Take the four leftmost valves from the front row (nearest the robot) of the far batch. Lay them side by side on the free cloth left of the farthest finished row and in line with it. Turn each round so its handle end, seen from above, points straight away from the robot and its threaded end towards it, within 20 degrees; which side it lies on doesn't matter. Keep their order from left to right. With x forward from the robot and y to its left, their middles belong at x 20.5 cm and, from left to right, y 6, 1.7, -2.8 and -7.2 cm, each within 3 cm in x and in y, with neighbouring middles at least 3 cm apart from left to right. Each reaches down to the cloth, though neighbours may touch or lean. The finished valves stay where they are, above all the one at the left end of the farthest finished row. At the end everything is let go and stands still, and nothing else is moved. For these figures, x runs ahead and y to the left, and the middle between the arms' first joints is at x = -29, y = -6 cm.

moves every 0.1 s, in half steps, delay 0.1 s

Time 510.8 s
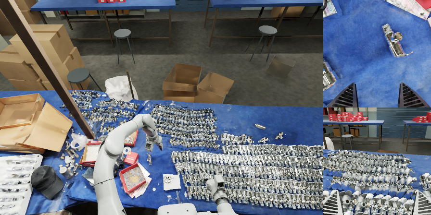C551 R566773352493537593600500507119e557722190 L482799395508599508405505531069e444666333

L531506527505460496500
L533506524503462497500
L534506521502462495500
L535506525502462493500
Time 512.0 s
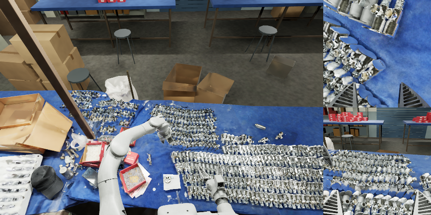C551 R566773352493537593600500507119e557722190 L502798411511597521416521449069e448673335

L521506509495462493500
L518506508495460491500
L513510506495460491500
L510514503495462491500
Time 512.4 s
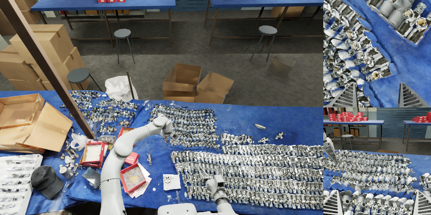C551 R566773352493537593600500507119e557722190 L507799414512597521436524427069e451676335

L506518500493464494500
L504518500493468494500
L503516497494476496500e501524504
L500516496494480496500e499524503
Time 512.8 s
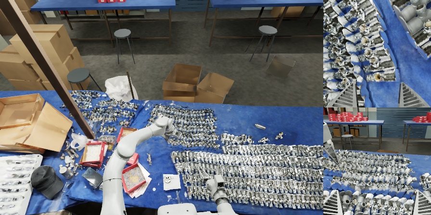C551 R566773352493537593600500507119e557722190 L508800415511597521456524413069e453679335

L497522493495480498500
L497520493495478498500
L502514495494482496500
L501510497497490497500
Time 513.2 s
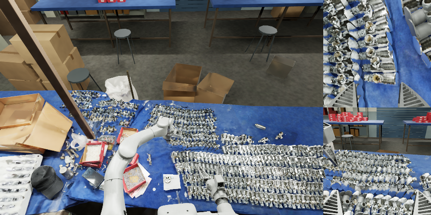C551 R566773352493537593600500507119e557722190 L508803415511598519470522407069e454682336

L502506495
L504504494
L504502494
L504502494
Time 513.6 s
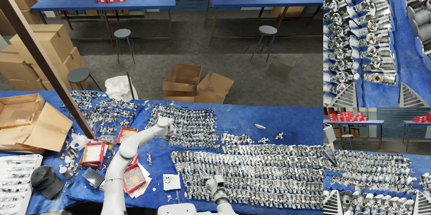C551 R566773352493537593600500507119e557722190 L507804415511598519473521406069e454683336

L505502496
hold
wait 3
L499522498
L500544496498502501500
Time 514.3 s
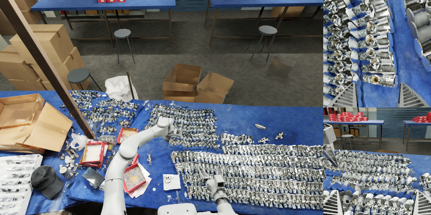C551 R566773352493537593600500507119e557722190 L508805414511598519473521406069e455684336

L502552495
L503548497
L501536497
L499526498
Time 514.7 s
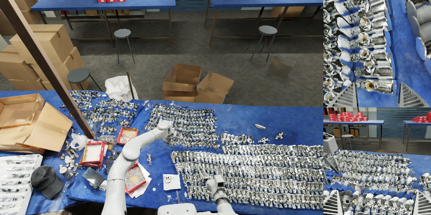C551 R566773352493537593600500507119e557722190 L508813414511598518473520406069e457689336

L500516500
L501508502
L501504502502502499464
L499502503502502499464
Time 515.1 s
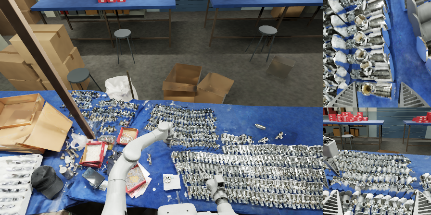C551 R566773352493537593600500507119e557722190 L508816414511598518473520406061e458691336

L498500501501502502482
L498500501501502502482
L498500501501502502482
L496490500
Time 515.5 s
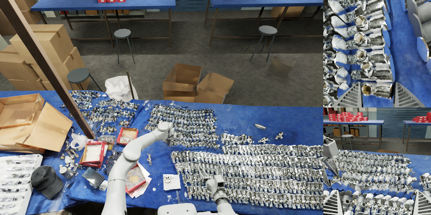C551 R566773352493537593600500507119e557722190 L509816414511598518472521406052e458691336

L496480500
L493464503
L491452505
L496464506
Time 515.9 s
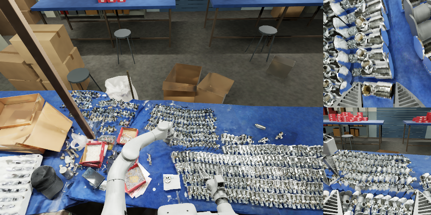C551 R566773352493537593600500507119e557722190 L508813413511598518471520406052e456689336

L498482505
L498494501
L500496500
L500496500
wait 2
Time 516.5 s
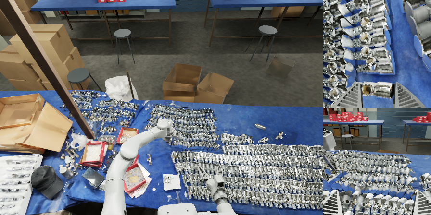C551 R566773352493537593600500507119e557722190 L507809414511598518471521406052e455686336

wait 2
L500468500503516503490
L499438498506532504490
L494436502507540506490
L490450502507540508490
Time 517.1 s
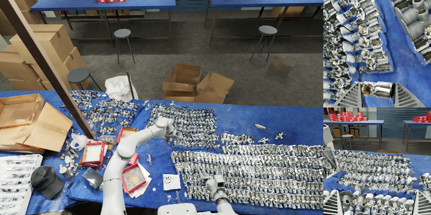C551 R566773352493537593600500507119e557722190 L508802413512598518459522412052e452681336

L490468497507540508490
L490480491505540509490
L487490488504540509490
L486496486504540509490
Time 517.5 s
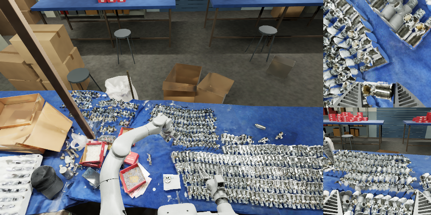C551 R566773352493537593600500507119e557722190 L506796412511597519435522428052e448675335

L483500483503540507490
L482500481503542507490
L480500482503542507490
L481500479501540508490
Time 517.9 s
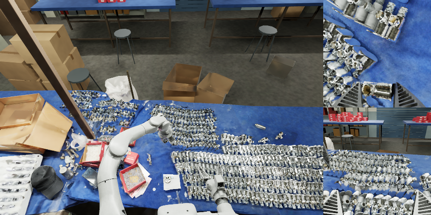C551 R566773352493537593600500507119e557722190 L502796408511598518416518450052e445673334

L481500477499540509490
L479498478498540507490e485500499
L474498478500540506490e482502498
L472506472498540507490
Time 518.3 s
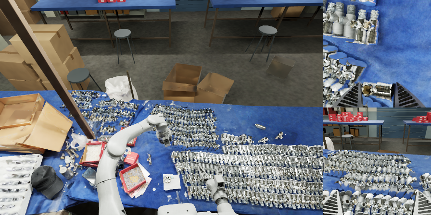C551 R566773352493537593600500507119e557722190 L498795404510598515404513476052e444672334

L475506469496542508490
L475500473496540508490
L475500473496540506490
L474500471496540506490
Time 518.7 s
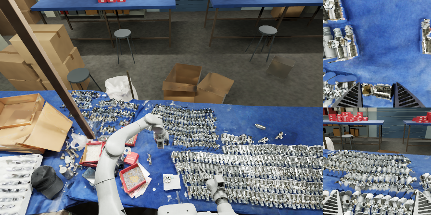C551 R566773352493537593600500507119e557722190 L493796399508599511400508504052e443671334

L474502471496540506490
L476500471496542506490
L478500470493540505490
L480500469493540505490
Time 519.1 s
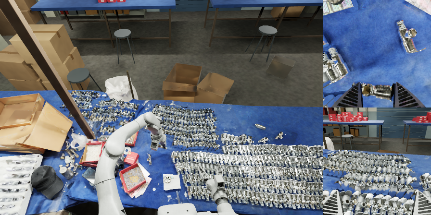C551 R566773352493537593600500507119e557722190 L487795394507600507405504532052e443671334

L480504469491540504490
L480506465491540504490
L478508465491538504490
L480508465490540502490
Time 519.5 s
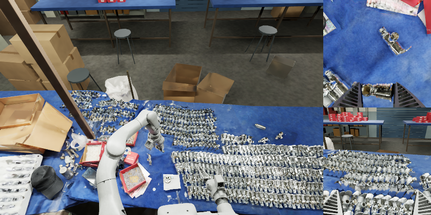C551 R566773352493537593600500507119e557722190 L484795391505600502418503558052e444671334

L480508465488540502490e514480497
L485506467488538502490e526468495
L495494487494540500490
L498498488495540498490
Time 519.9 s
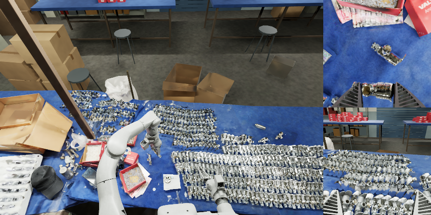C551 R566773352493537593600500507119e557722190 L479796385503600493437507578052e445668333

L496510489493540498490
L496518491493540498490e527494498
L502530493492540496490e530506501
L504534499494542496490
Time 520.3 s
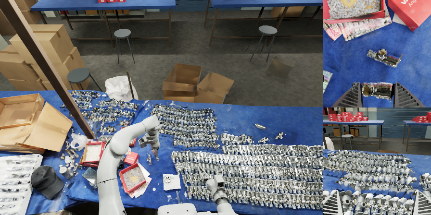C551 R566773352493537593600500507119e557722190 L477800383502599487462512592052e449667333

L504542499494538496490
L502546495493532498490
L502540493493524498490
L502524495496512500490
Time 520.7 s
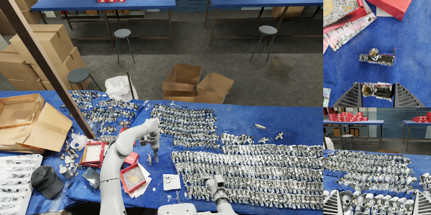C551 R566773352493537593600500507119e557722190 L478807383501599484486516598052e453672334

L499520496
L497522497
L495524498e519508499
L496520500e521506499
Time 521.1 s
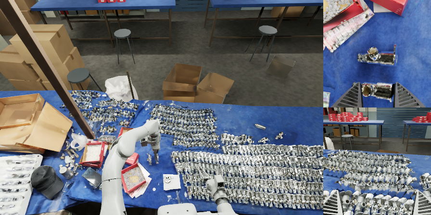C551 R566773352493537593600500507119e557722190 L478811382501598482489518598052e455675335

L501508504
L500506504
L498510501
L497516499
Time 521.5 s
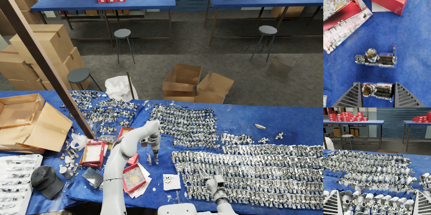C551 R566773352493537593600500507119e557722190 L478813383500598482489518598052e457676335

L497514499
L497510499
L497508499e515500499
L496506500500502500520e515498499
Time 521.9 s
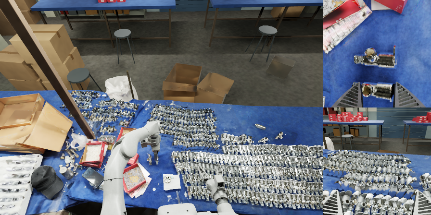C551 R566773352493537593600500507119e557722190 L478815382501598482489518598052e458677335

L502498506502502499520
L500498504503500501516
hold
L496500500
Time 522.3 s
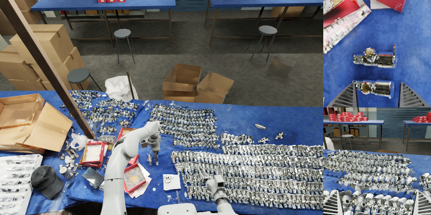C551 R566773352493537593600500507119e557722190 L479815382501598483490517598070e459677335

hold
hold
hold
hold
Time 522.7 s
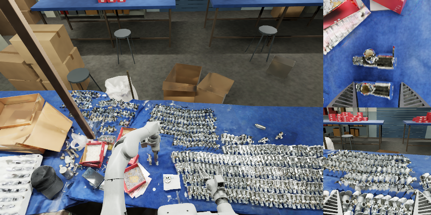C551 R566773352493537593600500507119e557722190 L478815383500599483490517598070e459676334

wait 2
L500480500503484501500
L501458502505468502500
L500444506508462504500
L499444509508462505500
L502452512508462504500
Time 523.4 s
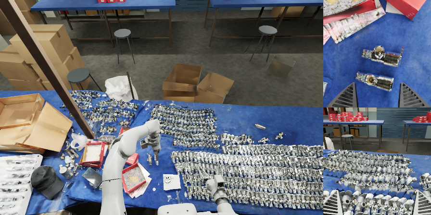C551 R566773352493537593600500507119e557722190 L479807382502599487468513594070e457670333

L505460513508460504500
L508474514507460502500
L510482515507460502500
L513494517507460502500
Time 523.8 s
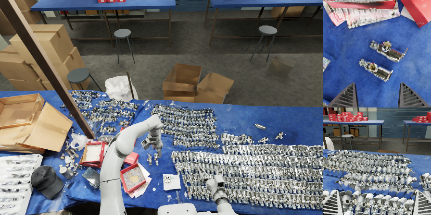C551 R566773352493537593600500507119e557722190 L482800385503600493443508582070e455666332

L515502516506462500500
L515504518506462500500
L517504522508460499500e509504501
L521504522507460497500e513500500
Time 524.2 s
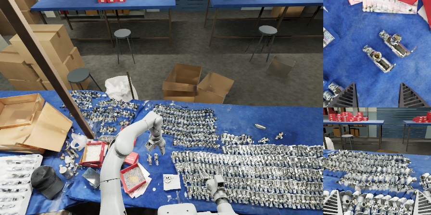C551 R566773352493537593600500507119e557722190 L486800387504600498422505563070e454667333

L529494536509462496500
L529494536509462496500
L526498535509462496500
L528500534507462497500
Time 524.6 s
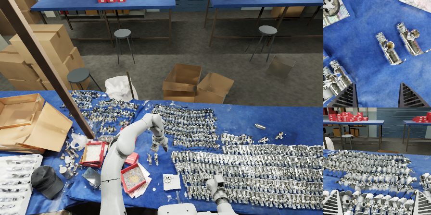C551 R566773352493537593600500507119e557722190 L491800391506600504408504538070e456668333

L530500534507460495500
L532500533507460495500
L528502528507460495500
L530504527506462493500e488508502
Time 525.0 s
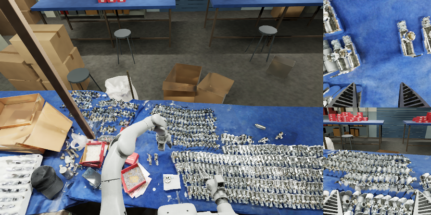C551 R566773352493537593600500507119e557722190 L498799397507599510401506511070e456668333

L530502527506462493500e489510504
L527504526504458492500
L527506526504458492500
L527504526504460492500
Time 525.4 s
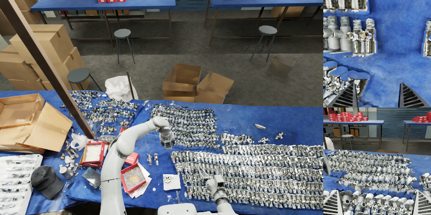C551 R566773352493537593600500507119e557722190 L504799402509598515402511483070e455669333

L530504523502462493500
L527504522501460491500
L526504524501460491500
L523504521502460493500
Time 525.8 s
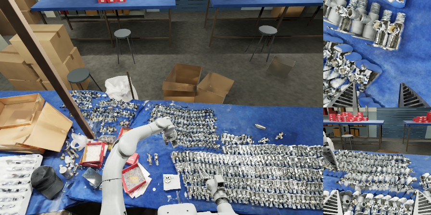C551 R566773352493537593600500507119e557722190 L510799406510598519411517457070e457671334

L523504521501460491500
L520504518499460492500e501522504
L517504517499460492500e504524505
L509508514499460492500
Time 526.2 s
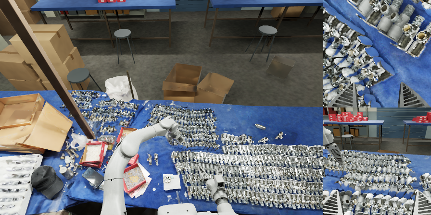C551 R566773352493537593600500507119e557722190 L515799410510597521428522435070e459674334

L511506513496460491500
L511506513496460491500
L506512511497458493500
L503516507497460493500
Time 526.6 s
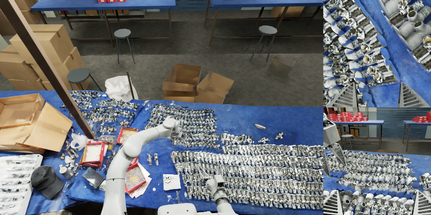C551 R566773352493537593600500507119e557722190 L517800412510597522450524417070e461677334

L502516506495466493500
L499514503496474495500
L498514501499478496500
L497514503499478496500
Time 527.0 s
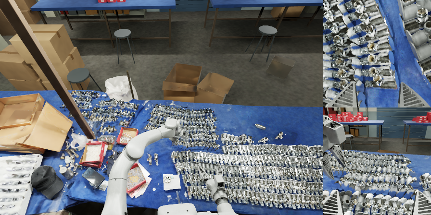C551 R566773352493537593600500507119e557722190 L518802412510597521470523407070e464680334

L497514503497478497500
L497512503497480497500
L498508501499488498500e499516503
L497506503
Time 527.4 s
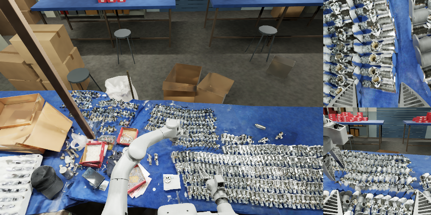C551 R566773352493537593600500507119e557722190 L519804412509597520482522404070e465682334

L492508501
L492504501
L493502503
L493502505
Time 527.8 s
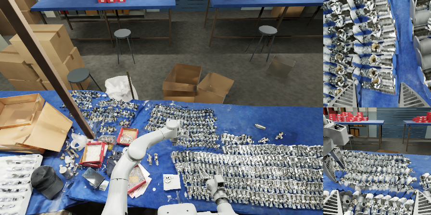C551 R566773352493537593600500507119e557722190 L519804412509597521483522404070e465683334

L497500503
hold
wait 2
L498520501500502500500
L498542501
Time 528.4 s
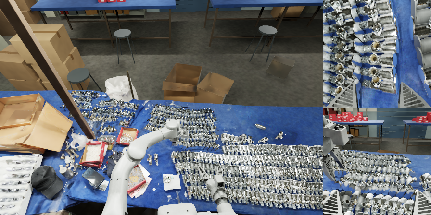C551 R566773352493537593600500507119e557722190 L518805412509597521484522404070e465684334

L503550497
L507546495
L507536497
L506528498
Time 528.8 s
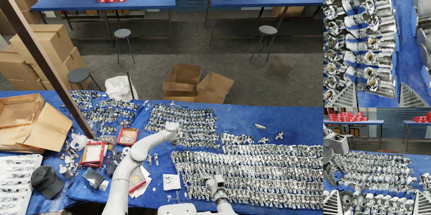C551 R566773352493537593600500507119e557722190 L517812413509597521484522404070e466689334

L506516498
L506508498
L506502500502504499464
L504500500502504499464
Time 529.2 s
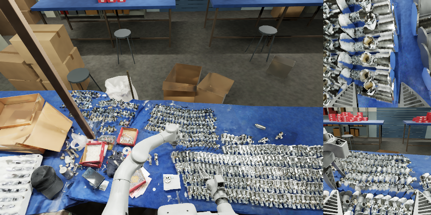C551 R566773352493537593600500507119e557722190 L517816412509597520484522404061e467691334

L503500501500502500482
L503498503500500500484
L503498503502502499484
L503498503502502499484
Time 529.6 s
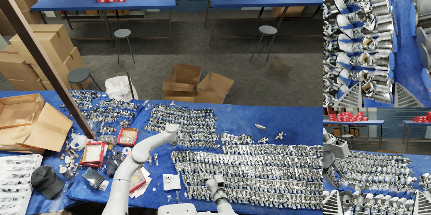C551 R566773352493537593600500507119e557722190 L517816412509598520483521404051e467691334

L501488504
L501478504
L498462505
L495450504
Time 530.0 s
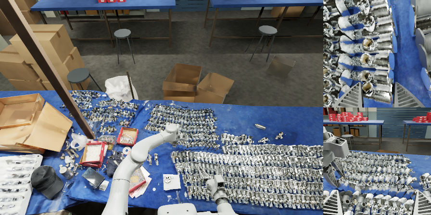C551 R566773352493537593600500507119e557722190 L518814412509597521482522404051e466690334

L495464504
L496484501
L499496498
hold
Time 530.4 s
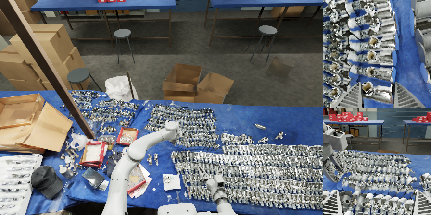C551 R566773352493537593600500507119e557722190 L517809413509597521482523404051e464686335

hold
hold
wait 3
L500470500501516504490
L500440500505532507490
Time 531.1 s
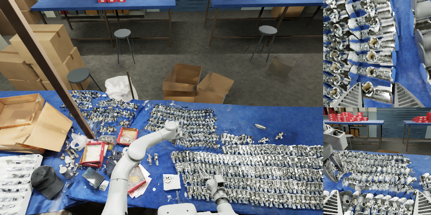C551 R566773352493537593600500507119e557722190 L517808412509597521481522404051e463685335

L497436503507540508490
L494450502507540508490
L492468496505540509490
L491480493504540509490
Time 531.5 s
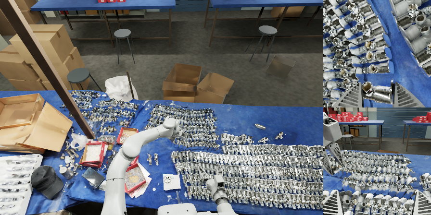C551 R566773352493537593600500507119e557722190 L516798412510597522456524414051e459677335

L488490490504540509490
L487496488504540509490
L484498487501540508490e477496500
L484498485501540508490e477498502
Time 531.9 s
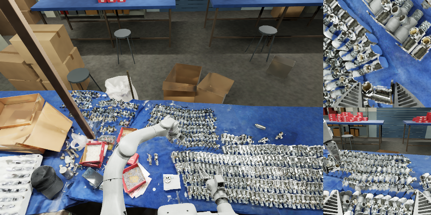C551 R566773352493537593600500507119e557722190 L514796410509597522432522430051e456673334

L481504479499540509490
L478504476499540509490
L478500481499540509490
L478500481499540509490
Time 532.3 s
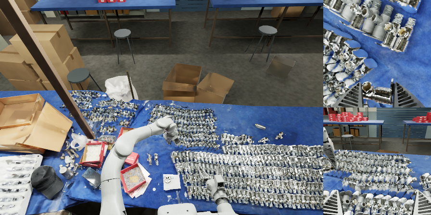C551 R566773352493537593600500507119e557722190 L510796406509598519414517452051e452672334

L478500481498540507490
L476498481498540507490
L475498479496540508490
L477498479496540508490
